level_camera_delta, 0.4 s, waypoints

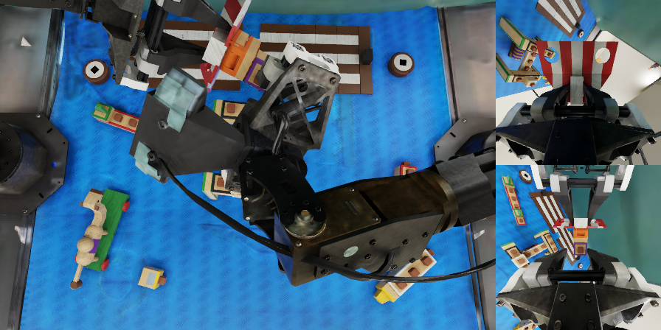R 19 354 161, -9 58 81, 41 -72 56, 47. L -40 362 227, 85 53 3, 43 -71 56, 28. Camera 678, 0 98 20, 100 0 0

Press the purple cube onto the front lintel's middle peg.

R501503514499501502499 L500500500500500500472
